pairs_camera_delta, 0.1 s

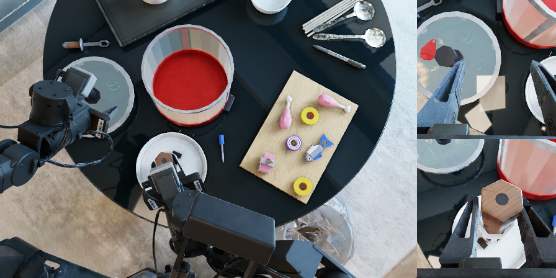R -89 50 784, -31 -72 62, 93 -35 6, 35. L -224 -76 781, 27 -45 85, 91 42 -7, 64. Camera 960, 0 -16 -99

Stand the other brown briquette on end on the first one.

R: position x=+1 y=+0 z=+1 rotation rx=+0.3 ry=+0.1 rz=+0.5 grip=-26 | L: position x=+0 y=+0 z=+0 rotation rx=+0.0 ry=+0.1 rz=+0.1 grip=+1
